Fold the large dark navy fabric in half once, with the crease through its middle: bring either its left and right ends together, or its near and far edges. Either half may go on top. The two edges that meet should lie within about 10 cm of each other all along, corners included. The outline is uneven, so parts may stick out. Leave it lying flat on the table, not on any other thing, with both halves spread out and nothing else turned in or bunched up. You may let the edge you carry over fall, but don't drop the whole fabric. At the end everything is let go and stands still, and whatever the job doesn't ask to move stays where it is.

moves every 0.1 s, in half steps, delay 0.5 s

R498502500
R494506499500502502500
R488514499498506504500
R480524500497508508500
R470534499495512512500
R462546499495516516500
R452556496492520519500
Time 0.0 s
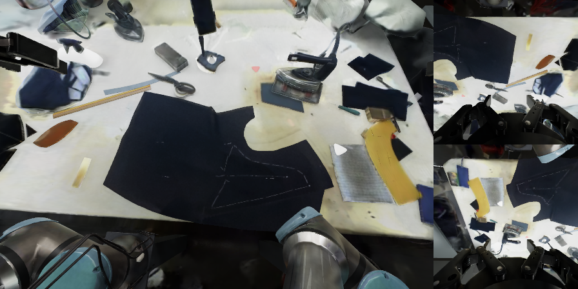C566 R598561311502588548400500506088 L414564321501588547400498507088

R444566493490524521500
R435576490490528523500
R427584487488532525500
R421592483486534525500
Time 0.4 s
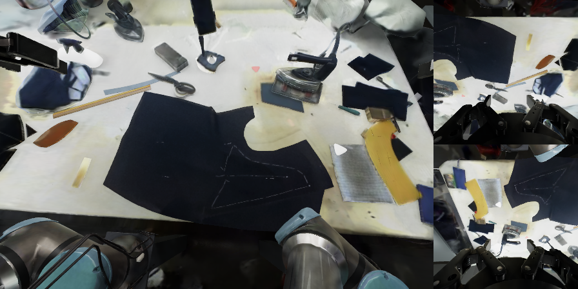C566 R595564311501588547401496509088 L414564321501588547400498507088

R416598478484538527500
R410604472482540526500
R407610465480542526500
R403616459480544526500
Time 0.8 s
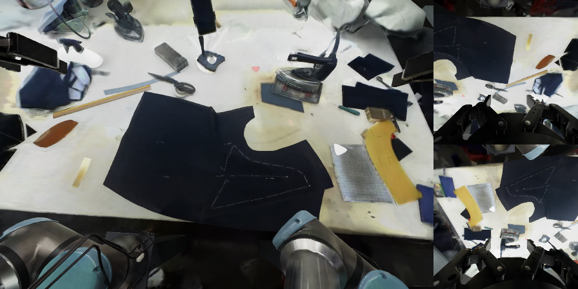C566 R588572310497590544403488520088 L414564321501588547400498507088

R400620453478546524500
R401624445476548524500
R399626439476550522500
R402626431474552520500
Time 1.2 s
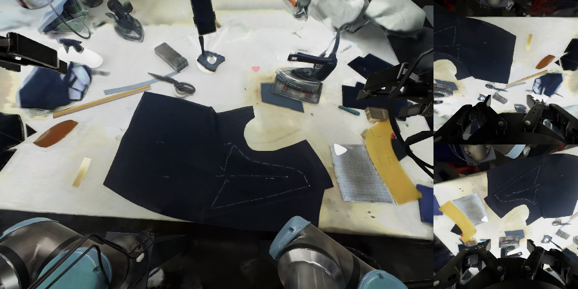C566 R578584307494592538409479536088 L414564321501588547400498507088

R405628423474554518500
R407628417474554516500
R412626412475554512500
R418626406475554510500
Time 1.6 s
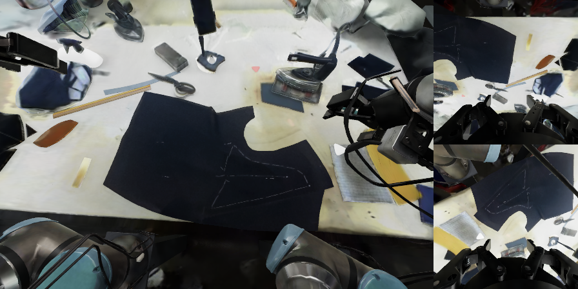C566 R566598302490595531420474555088 L414564321501588547400498507088

R425624401475552508500
R431620397476552504500
R437616396476552502500
R445612395478550500500
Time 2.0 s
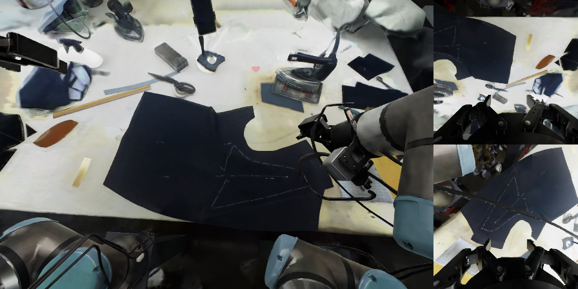C566 R554613293489597523437476574088 L414564321501588547400498507088

R453608395480550498500
R459602396482546496500
R467598399484544497500
R473590403484542495500
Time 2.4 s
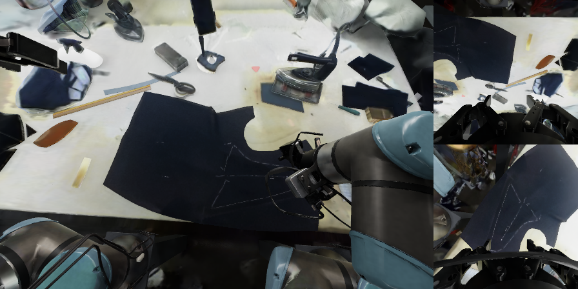C566 R545628281490598515455482588088 L414564321501588547400498507088

R480584408486540495500
R486576414489536493500
R489570421491534493500
R492562429493530493500
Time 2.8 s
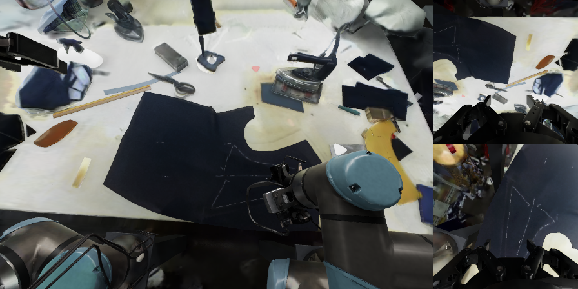C566 R540641268493599508474490596088 L414564321501588547400498507088

R496552437495526493500
R499544448495522493500
R500534460496516496500
R501524470496512496500
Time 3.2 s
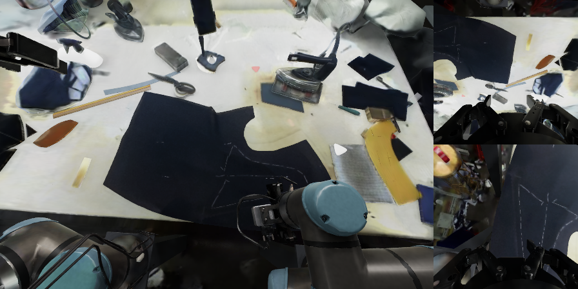C566 R537651258496600503490496599088 L414564321501588547400498507088

R502516482498506498500
R501508490
R501504494
hold
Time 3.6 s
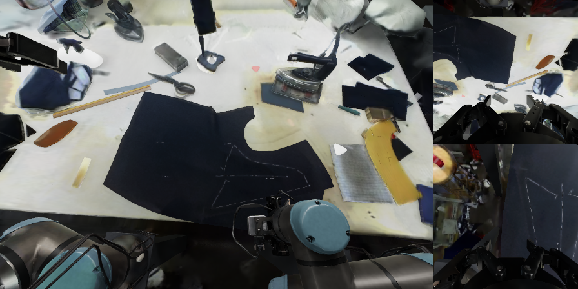C566 R537657250499600501500499600088 L414564321501588547400498507088

hold
L500510500498498498500
L500536500494490495500
L498576498489478491500
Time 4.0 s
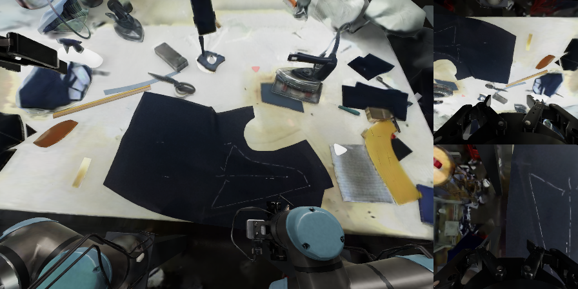C566 R537658248500600500503500600088 L414564321501588547400498507088

L497626494483464484500
L493674483476450480500
L489718469470436475500
L482754450466424473500
L484704454472438479500
L480720436470430479500
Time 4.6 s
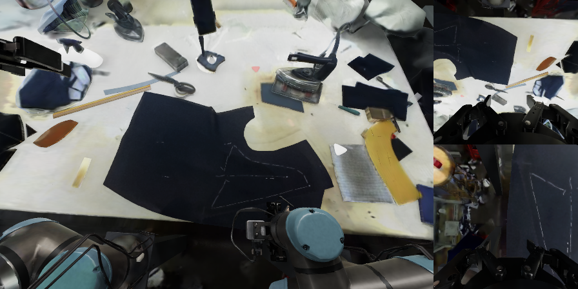C566 R537659248500600500503500600088 L414569321501589545400500501088

L476730415468424481500
L470750391466414481500
L474700407471432485500
L470700391471428487500
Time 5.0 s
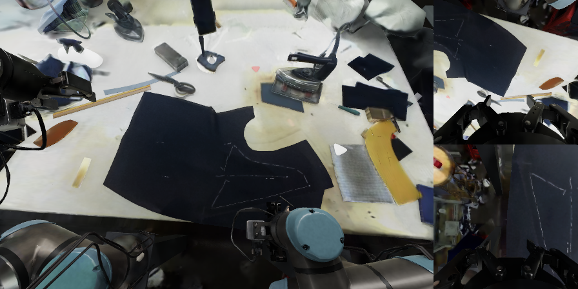C566 R537659248500600500503500600088 L413595317500594534404509474088

L469692379471428489500
L468690367471426491500
L468676363470428493500
L473648373474438494500
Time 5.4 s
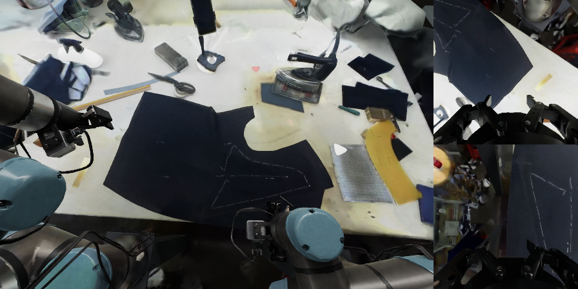C566 R537659248500600500503500600088 L410622307499598521417511445088

L479610400480452496500
L486570432488470497500
L492540459492482499500
L496520480496490500500
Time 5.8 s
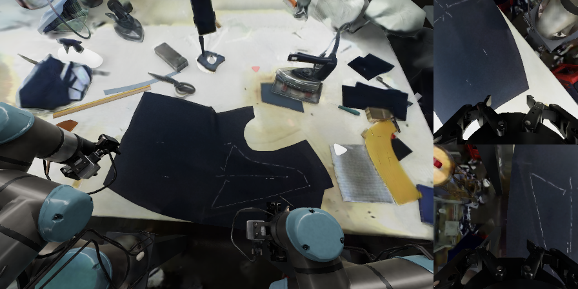C566 R537659248500600500503500600088 L406645293499600509437506422088

L499510490
L500506496
hold
hold
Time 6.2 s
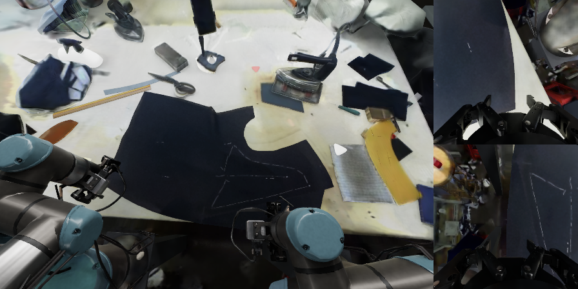C566 R537659248500600500503500600088 L404657282500600501453501412088

hold
hold
hold
hold
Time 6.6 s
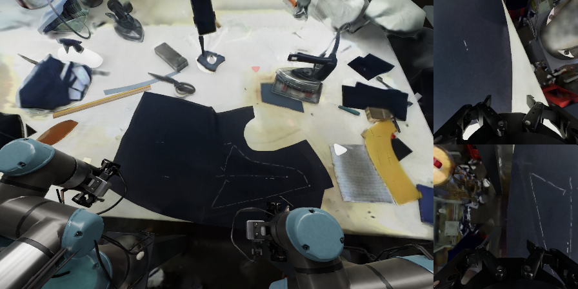C566 R537659248500600500503500600088 L404658281500600500455500411088

R500502500500500500460 L500500500500502500460
R500504500500500500460 L500502498500502500460
R500506500500500500460 L500504498500502500460
R500506498 L498504498
R500508496500500500460 L498506498500500500460
